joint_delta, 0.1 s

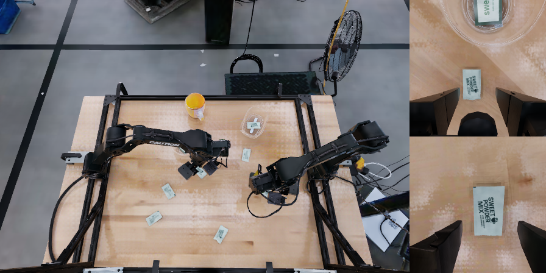R joints 20 85 47 -52 -1 -61, -73 -243 46, 0 0 -100, 17 98 0, 48. L joints 4 127 103 -66 0 49, 20 33 49, 0 -1 -100, 70 -72 0, 49. Camera -295 4 1025, 41 1 -91, 1 -100 -1

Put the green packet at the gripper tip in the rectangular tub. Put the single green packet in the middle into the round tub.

R500512483528500502501 L489507483523500484501
